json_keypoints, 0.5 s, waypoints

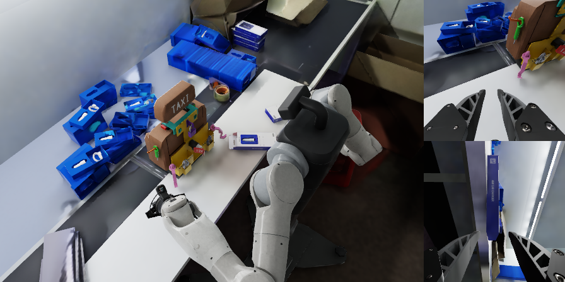R 111 -557 15, 97 -24 1, -1 -1 100, 52. L 368 325 165, 65 -29 -71, -42 -91 -1, 22. Camera -124 705 1227, 36 -53 -77, -83 -56 0
{"right": {"points": [-5.9, -528.2, 13.5, 111.0, -556.9, -21.3, 110.1, -557.3, 50.8]}, "left": {"points": [291.0, 360.3, 249.7, 359.7, 306.3, 164.8, 377.2, 344.5, 165.0]}}

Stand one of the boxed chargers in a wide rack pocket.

{"right": {"points": [50.2, -539.2, 13.1, 167.4, -565.0, -22.7, 167.4, -565.3, 48.5]}, "left": {"points": [291.2, 360.2, 249.8, 359.7, 306.0, 164.8, 377.4, 344.7, 165.1]}}
